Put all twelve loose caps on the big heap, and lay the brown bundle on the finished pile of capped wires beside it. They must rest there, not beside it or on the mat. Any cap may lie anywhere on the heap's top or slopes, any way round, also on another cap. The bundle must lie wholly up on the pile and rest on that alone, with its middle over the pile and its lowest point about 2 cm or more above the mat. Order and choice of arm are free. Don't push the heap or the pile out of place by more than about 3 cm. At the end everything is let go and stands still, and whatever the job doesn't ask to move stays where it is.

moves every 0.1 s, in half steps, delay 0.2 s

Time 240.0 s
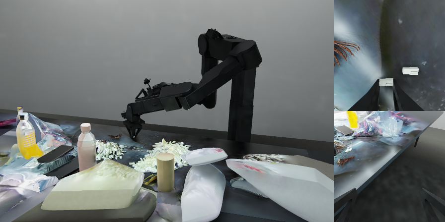C520 R456671760413539469466498594100e562678811 L453701697491599511576500565019e522622661

L501494503
L507478494
L510462484
L527452455503500499500
L536444426
L547442400500498504500
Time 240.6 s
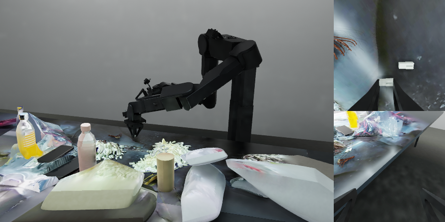C520 R456671760413539469466498594100e562678811 L457698694494599510576498564019e526622654

L556444395500498504500
L565452394501498503500
L565456394
L567462393
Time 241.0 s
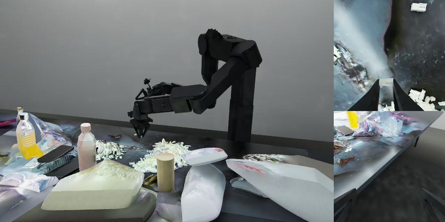C520 R456671760413539469466498594100e562678811 L468690672493599508574500567019e539618636

L569466389502498501500
L561476397
L553484407499498502500
L536500437
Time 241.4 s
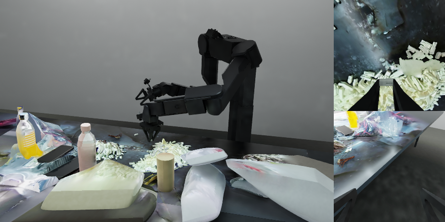C520 R456671760413539469466498594100e562678811 L483686649495600508574499567019e553614623

L526512458500498500500
L513516481
L508520490
L507512494
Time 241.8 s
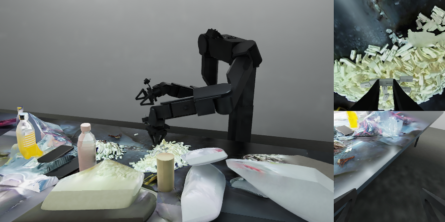C520 R456671760413539469466498594100e562678811 L487687641494600507574500567019e559612618

L503504497
hold
hold
L503498499500500500521
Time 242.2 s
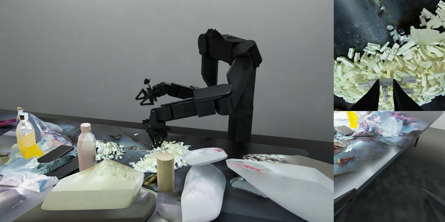C520 R456671760413539469466498594100e562678811 L488688640494600507573499568019e560612618

L503494499500500500521
L494482515502500501512
L486468533
L464466574
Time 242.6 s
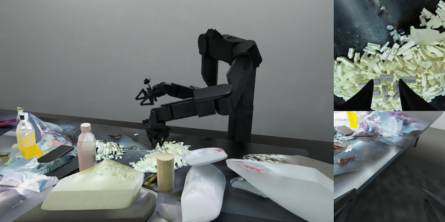C520 R456671760413539469466498594100e562678811 L488688640495600507573499568038e558613619

L445470610502508505500
L430476645506512507500
L428482648506510507500
L431494647504508506500
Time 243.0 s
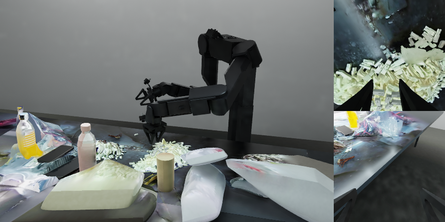C520 R456671760413539469466498594100e562678811 L480685657495600507573499568038e551615625

L432502645503506503500
L434514633501506503500
L436522621499504502500e417504597
L446532600500502500500e431502594
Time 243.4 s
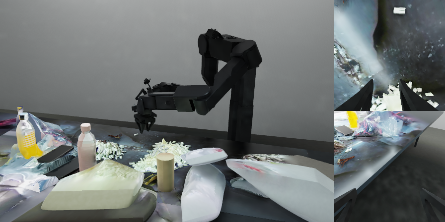C520 R456671760413539469466498594100e562678811 L469686684493599511577498564038e537619638

L450534584
L464540546497500501500
L478548524
L492542497
